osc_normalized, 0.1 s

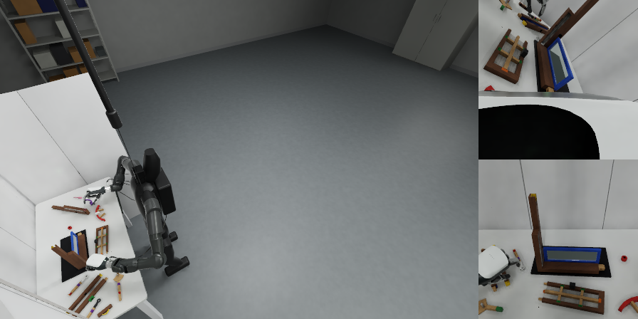R 409 -258 158, 52 81 -27, 68 -21 70, 43, tips -61 121 175, -55 186 167, -41 122 106, -58 127 97, -85 124 93. L 471 223 96, 51 -21 -84, 54 -68 50, 41, tips -5 121 187, -5 183 181, 5 124 115, 24 130 113, 45 130 116. Camera -29 1224 1692, -37 -59 -72, -84 53 0

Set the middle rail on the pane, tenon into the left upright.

[0.004, -0.006, -0.005, 0.006, 0.008, -0.001, -0.04, 0.000, 0.000, 0.000, 0.000, 0.000, 0.000, 0.000, 0.000, 0.000, 0.000, 0.000, 0.000, 0.000, 0.000, 0.000, 0.018, 0.052, -0.036, 0.107, 0.006, -0.017, 0.21, 0.000, 0.000, 0.000, 0.000, 0.000, 0.000, 0.000, 0.000, 0.000, 0.000, 0.000, 0.000, 0.000, 0.000, 0.000]
